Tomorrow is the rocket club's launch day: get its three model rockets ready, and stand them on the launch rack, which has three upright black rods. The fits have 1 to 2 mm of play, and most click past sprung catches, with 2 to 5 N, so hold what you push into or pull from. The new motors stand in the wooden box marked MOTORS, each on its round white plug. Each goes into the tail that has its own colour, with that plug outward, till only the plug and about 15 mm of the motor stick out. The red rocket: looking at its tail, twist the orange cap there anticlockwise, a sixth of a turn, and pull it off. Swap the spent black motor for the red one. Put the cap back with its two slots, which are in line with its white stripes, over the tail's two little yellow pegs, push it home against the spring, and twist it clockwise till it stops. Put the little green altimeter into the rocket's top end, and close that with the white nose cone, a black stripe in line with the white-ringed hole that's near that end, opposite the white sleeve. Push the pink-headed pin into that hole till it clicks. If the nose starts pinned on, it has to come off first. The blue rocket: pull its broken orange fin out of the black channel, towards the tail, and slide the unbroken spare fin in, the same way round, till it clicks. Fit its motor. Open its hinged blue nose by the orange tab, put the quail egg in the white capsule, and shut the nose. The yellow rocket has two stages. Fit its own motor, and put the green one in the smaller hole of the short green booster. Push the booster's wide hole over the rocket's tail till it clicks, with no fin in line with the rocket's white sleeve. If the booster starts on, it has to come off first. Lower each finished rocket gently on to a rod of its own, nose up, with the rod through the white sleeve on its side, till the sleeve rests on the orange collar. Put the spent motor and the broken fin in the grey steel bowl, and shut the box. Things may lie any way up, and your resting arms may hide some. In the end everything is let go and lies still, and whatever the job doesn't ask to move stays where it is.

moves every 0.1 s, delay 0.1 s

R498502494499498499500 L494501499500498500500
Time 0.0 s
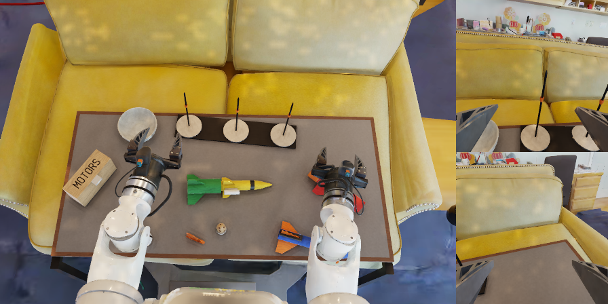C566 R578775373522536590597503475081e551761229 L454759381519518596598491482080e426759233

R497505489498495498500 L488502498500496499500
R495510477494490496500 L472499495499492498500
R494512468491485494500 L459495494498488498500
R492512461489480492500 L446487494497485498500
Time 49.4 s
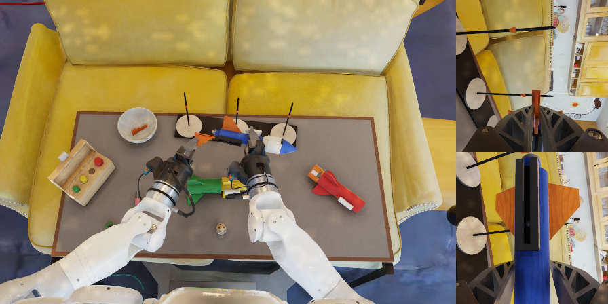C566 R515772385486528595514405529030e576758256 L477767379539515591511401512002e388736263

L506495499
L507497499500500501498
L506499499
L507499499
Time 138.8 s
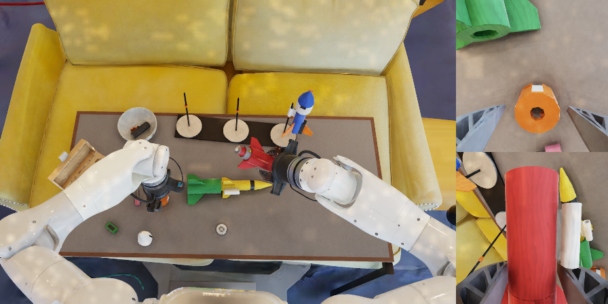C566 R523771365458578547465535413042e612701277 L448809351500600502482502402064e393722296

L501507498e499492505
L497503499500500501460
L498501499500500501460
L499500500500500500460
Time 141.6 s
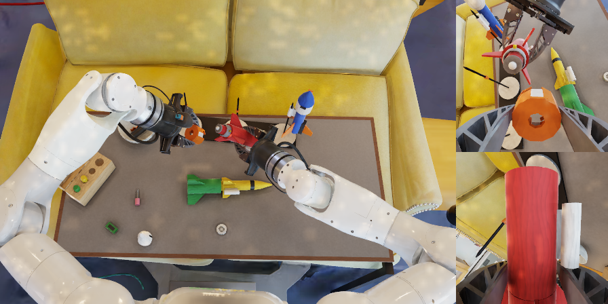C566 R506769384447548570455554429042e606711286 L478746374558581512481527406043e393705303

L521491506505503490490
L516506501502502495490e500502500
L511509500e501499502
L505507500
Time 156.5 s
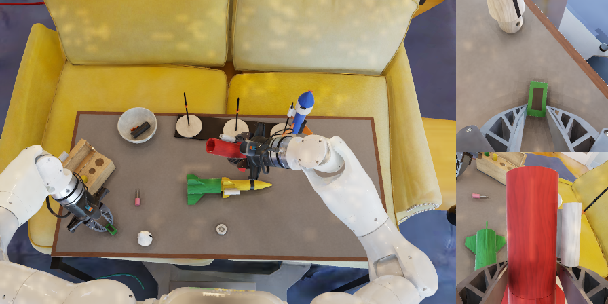C566 R501769370431565531514470594042e593737282 L411811328540587472441501419017e380705281

R512500488486507512490 L519464515513507499490
R513500487483508515490 L532459521518510499490
R513501487481508517490 L543455527519512499490
R514501487480509517490 L546455528518513499490
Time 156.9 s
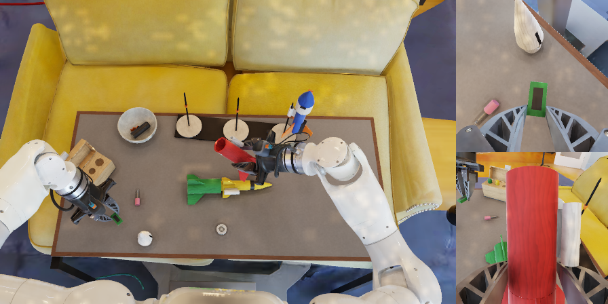C566 R504768365421556525526493596042e594739276 L420797334538591484432516428017e377700275

R514501487481509516490 L549455529519512499490
R513501487482508516490 L548456529518511499490
R512501488484507513490 L549457528518511499490
R511501489487506511490 L550457529518511499490
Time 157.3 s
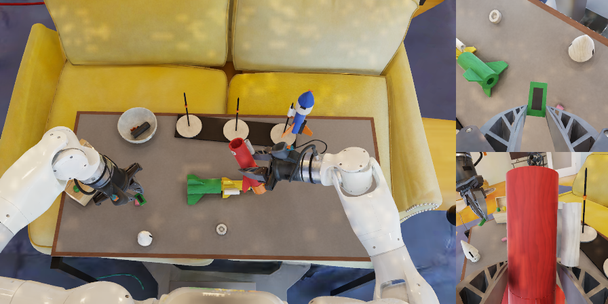C566 R509768359412541523535525590042e595743268 L440780344539592500422533446017e377697274

R508500491492504507490 L551458528517512499490
R507501493494502504490 L551458529517512499490
R504499496498501502490 L551459529518511499490
R502501499 L551459528518511499490e510507527
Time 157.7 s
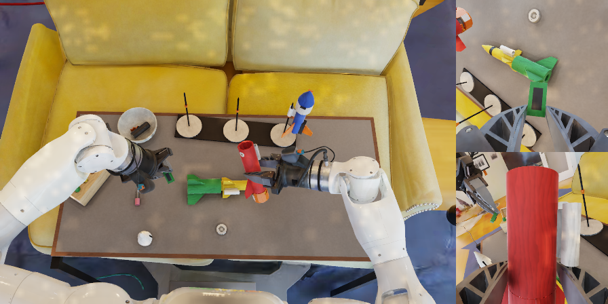C566 R512768356409535523536538585042e595744263 L460764355542589516416545469017e380697282

L552460527518512499490e513508530
L553460527518512499490
L554461526518512499490
L554461526519512498490
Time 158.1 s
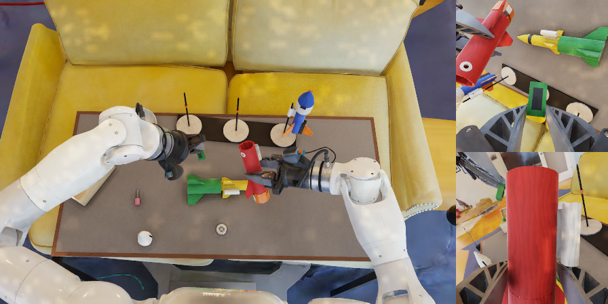C566 R512768356409534523536538585042e595744262 L479751364546584528414550492017e385699293

L550467523520512498490
L546473520519512499490
L536488508515511500490e512512513
L525500499513509499490e505515503
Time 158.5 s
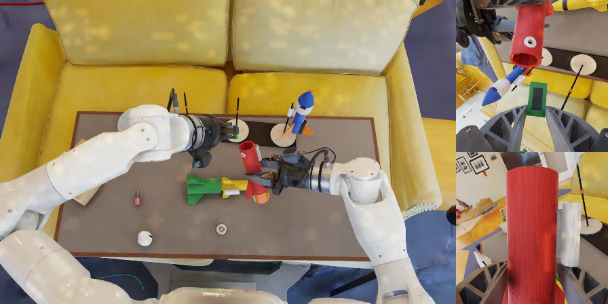C566 R512768356409534523536538585042e595744262 L502737373555572543417550524017e393701304

L514509493506505499490
L507511491
L503506496
L502501498
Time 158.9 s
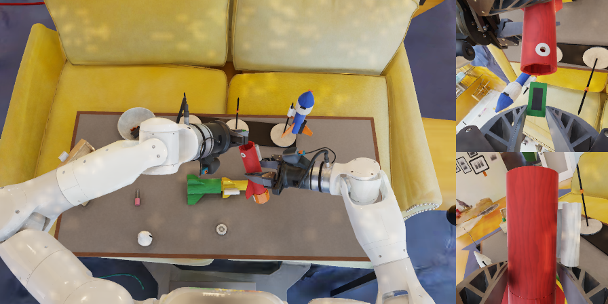C566 R512768356409534523536538585042e595744262 L507740371558568545419548533017e394704304

hold
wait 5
L501501500
L502505500
L503509498
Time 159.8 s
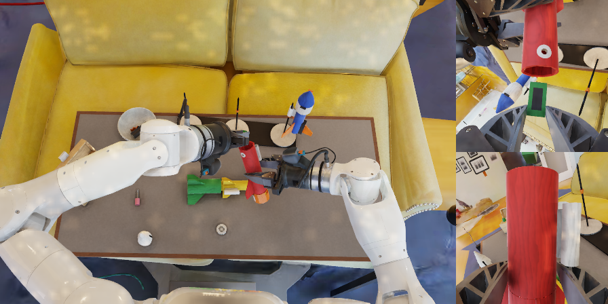C566 R512768356409534523536538585042e595744262 L507740371558568545419548533017e394705304

L503511496
L503511494
L503511493
L502508495
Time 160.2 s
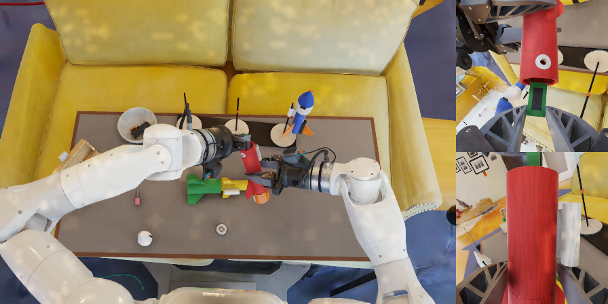C566 R512768356409534523536538585042e595744262 L509744370558567545419548533017e394706304

L502507496
L502507496
L503508494
L502506496
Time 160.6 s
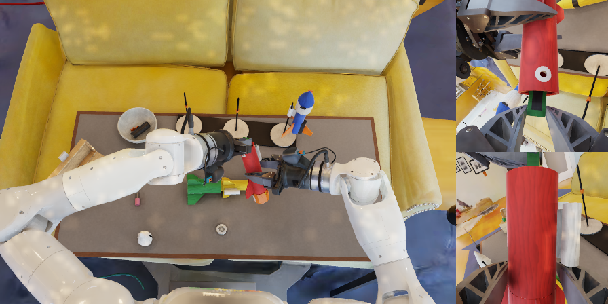C566 R512768356409534523536538585042e595744262 L509746368558567545419548533017e394707304

L502506496
L501506496
L501505497499501499514
L500503498500500499506
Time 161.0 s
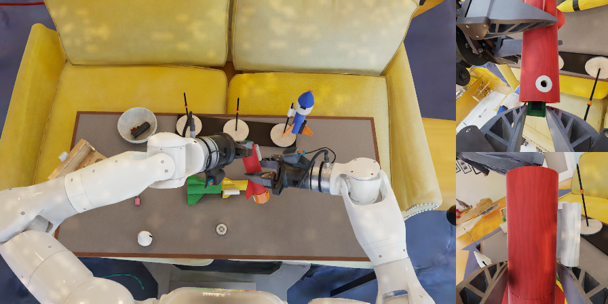C566 R512768356409534523536538585042e595744262 L510747367559567545419549534018e394708304

L498503500
L499503499
L498503500
L499502499
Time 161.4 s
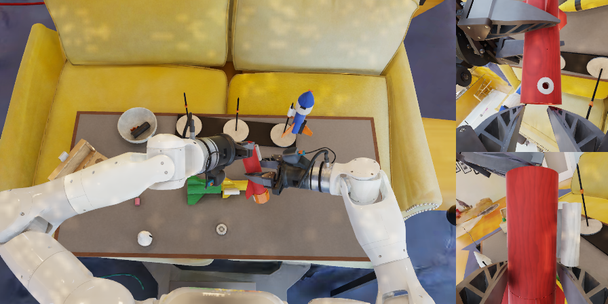C566 R512768356409534523536538585042e595744262 L510747367559567545420549534023e394708303

L499502500
hold
hold
hold
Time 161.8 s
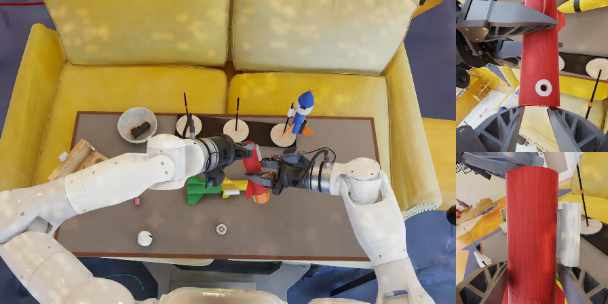C566 R512768356409534523536538585042e595744262 L510748367559567545419549533023e394708303

hold
L498495503
L496491505
L494484509499498500500
L492482510497496499500
L490487504493491498500
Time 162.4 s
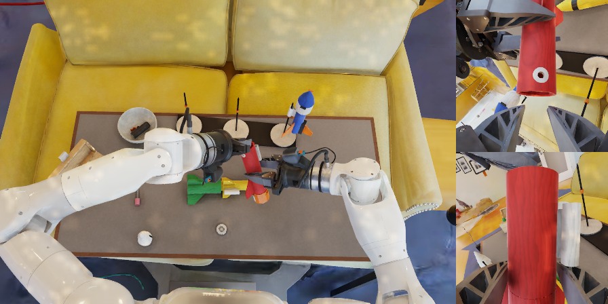C566 R512768356409534523536538585042e595744262 L509746368558568544419549532023e394707304

L488495496490486497500
L484503486487482496500
L478509479484479495500
L474516474483478495506
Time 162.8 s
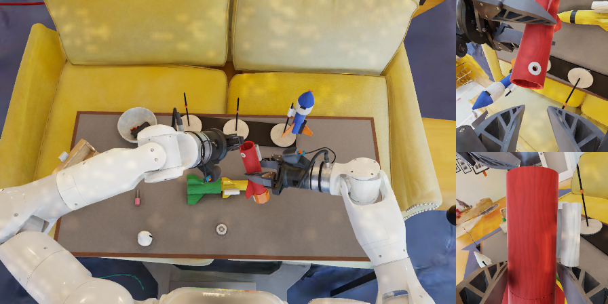C566 R512768356409534523536538585042e595744262 L501745367551574545417556502023e392705302

L473520471484478495506
L472524468484479495509
L471525466483479495507
L469527465482478496510
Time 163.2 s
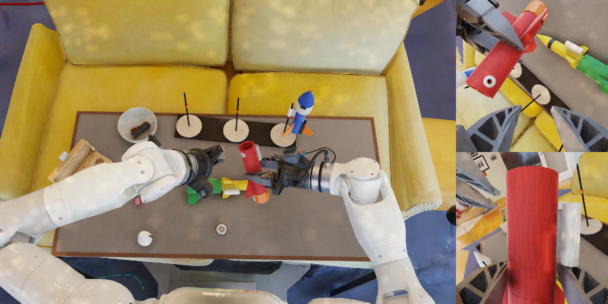C566 R512768356409534523536538585042e595744262 L489754355542581540427557462032e387705294

L468528465483478496507
L467531465483478495509
L466532465483478495506
L464533465483478496510
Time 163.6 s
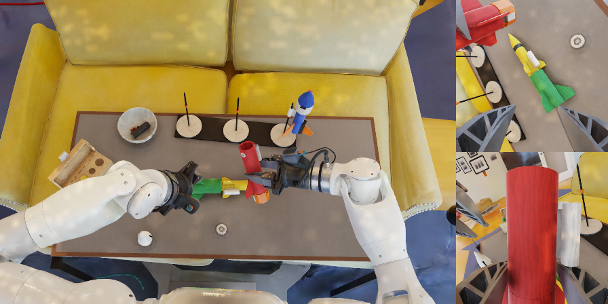C566 R512768356409534523536538585042e595744262 L477764343536587532446548431043e381704283

L463534465483478496507
L461537466483477495508
L459538467482477495505
L457539470483478496500
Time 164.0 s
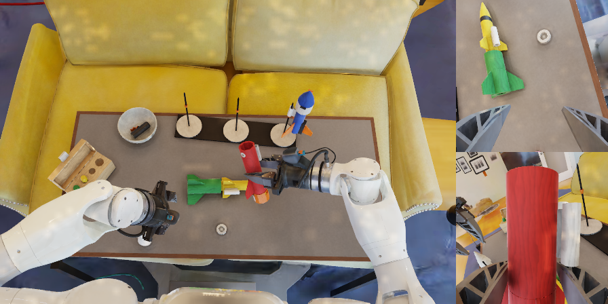C566 R512768356409534523536538585042e595744262 L459780328533592520480527406055e375696266

L456539474484479497500
L461534480486483497500
L466528488489487498500
L477519494494491499500
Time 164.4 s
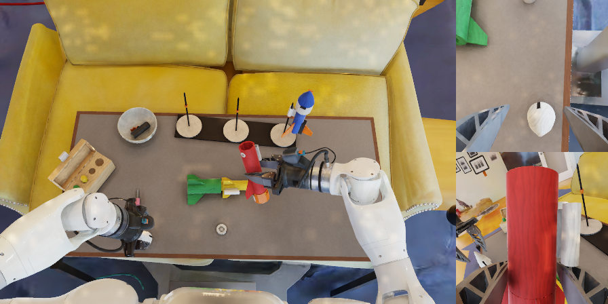C566 R512768356409534523536538585042e595744262 L444794320533594509504508400056e375691258

L485512497496494499500
L494505498498498499500
L498502499
L501500499
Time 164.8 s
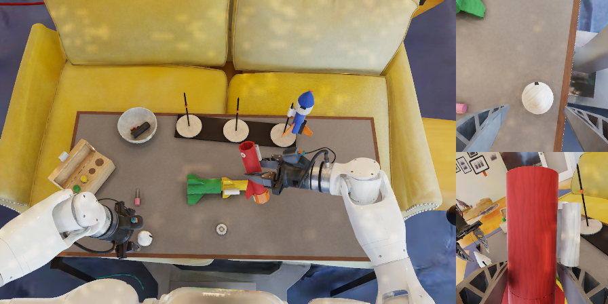C566 R512768356409534523536538585042e595744262 L437799319534594506514502401056e375690258

hold
hold
L502503500
L503506500
L504509500
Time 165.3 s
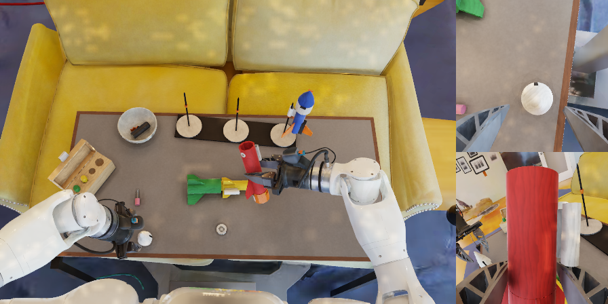C566 R512768356409534523536538585042e595744262 L437800319534594506513502401056e375691258

L503510500
L503509500
L503508500
L502506501
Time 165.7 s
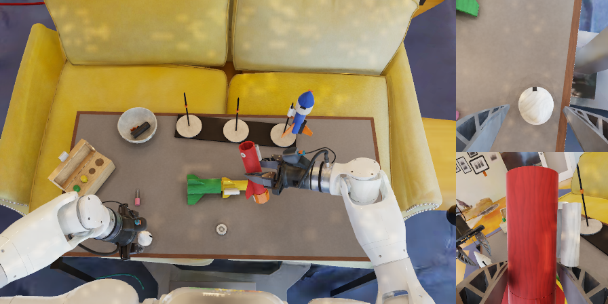C566 R512768356409534523536538585042e595744262 L439803319534594506513502401056e375693260

L502506500
L502506501
L502506500
L501503500500499500460
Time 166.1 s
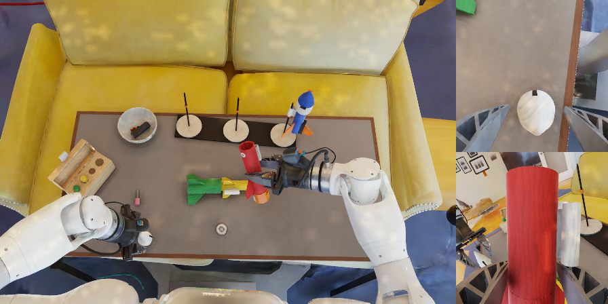C566 R512768356409534523536538585042e595744262 L439806319534594506513502401056e375694261

L500501500500499500460
L500500500500500500460
L500500499500500500462
L500500499500500500462
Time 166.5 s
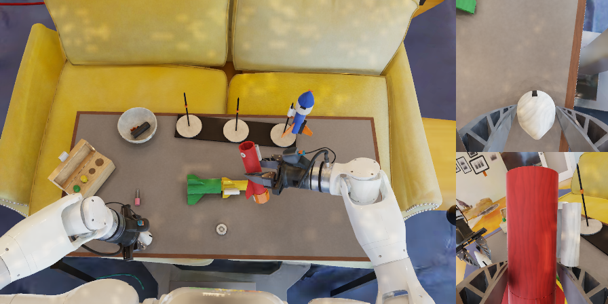C566 R512768356409534523536538585042e595744262 L440806319534594506514502401039e375694261

L500500500500500500462
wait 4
R498501501502499499490 L500494500
R496502503504499498490 L500488500
R493503506510497494490 L502477503500498497490
R492504509515496491490 L503470505501496494490
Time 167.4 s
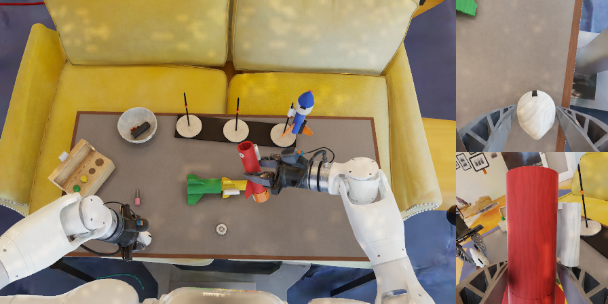C566 R512769357410536524536533587042e595744263 L440803318535594506514501401039e375692260

R491503510520495489490 L510460515502492489490
R490505511523494487490 L517454522502489484490
R490505510524493486490 L522450530504488481490
R490504510525493486490 L523449534504486480490
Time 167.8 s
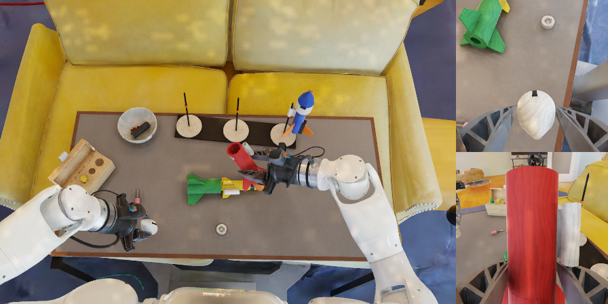C566 R509771361414543528533504594042e595743265 L445789323548587511524498403039e375688254

R490504510525494486490 L525450537503486480490
R489504510524494486490 L526451537503486481490
R490504509520494488490 L529452538503486480490
R490503509517495490490 L532453538503487479490
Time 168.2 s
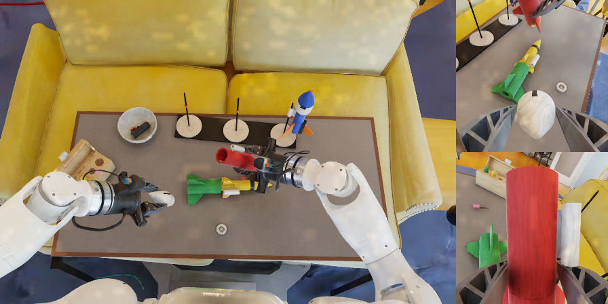C566 R505773366423551538519461590042e596742267 L458765339570566527545489411039e375687253

R493502507512497493490 L534459538503486479490
R493501505508498496490 L536463538503485478490
R497500503504499498490 L534481527503489482490
R498499501 L530498519502492486490
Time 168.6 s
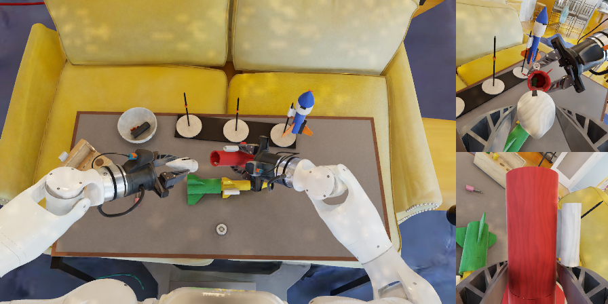C566 R502775369426552543511447584042e595742269 L472749354579541545557477421039e375691258

L522509509499496493490
L514511504
L505506503
L502502501
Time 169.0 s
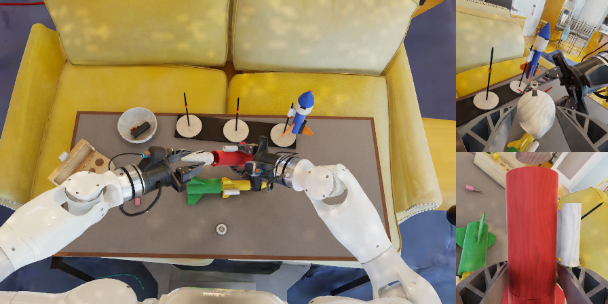C566 R502774369426552543511446584042e595742269 L480751358580534549559471424039e375696264

hold
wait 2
L502502501501500500490
L503503501502501501490
L504504501502501502490
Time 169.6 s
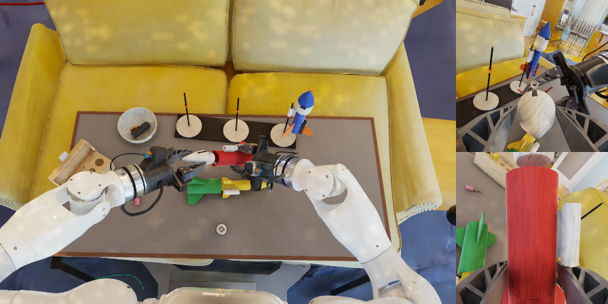C566 R502774369426552543511446584042e595742269 L481751358580534549559472424039e375697265

L505504502
L505504501
L505504501
L504505502
